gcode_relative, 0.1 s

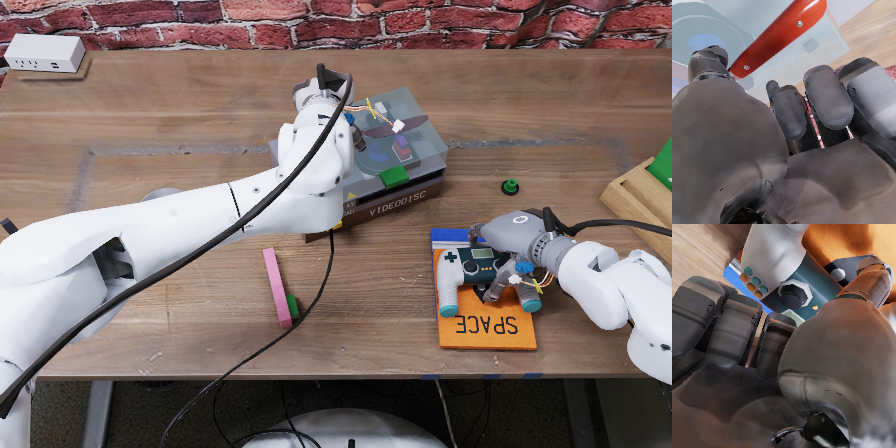R 478 -231 44, 1 -7 -100, -100 -7 0, 89, tips -72 -116 233, -72 -222 233, -28 -144 134, -8 -148 132, 10 -153 129. L 675 -4 147, 9 -6 -99, 92 39 6, 49, tips -71 138 220, -72 198 220, -32 146 134, -10 144 129, 6 152 117. Camera 40 13 880, 53 1 -85, 1 -100 0

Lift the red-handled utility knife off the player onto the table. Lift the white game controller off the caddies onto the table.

T1 G91 G1 X0.0 Y0.0 Z0.0 A0.0 B0.0 C0.0 S87.7
T2 G91 G1 X0.0 Y0.0 Z0.0 A0.0 B0.0 C0.0 S47.6
